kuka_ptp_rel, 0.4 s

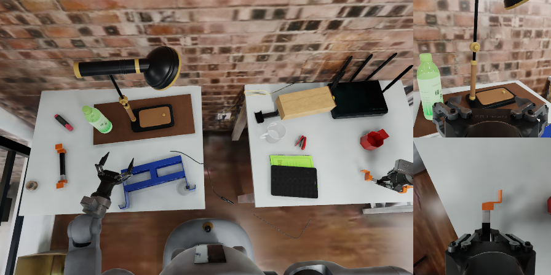R joints -131 -4 65 60 13 7 -65, 287 -738 68, 0 0 -100, 91 -41 0, 16. L joints 111 -64 -58 -119 -31 8 23, 428 334 169, 93 -27 -23, -28 -96 -1, 102. Camera 168 5 1148, 31 -1 -95, -4 -100 0

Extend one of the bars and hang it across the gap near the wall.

R: PTP_REL {A1 -5.15, A2 3.73, A3 8.97, A4 4.44, A5 -3.22, A6 -0.97, A7 2.11}
R: GRIP(0.0)
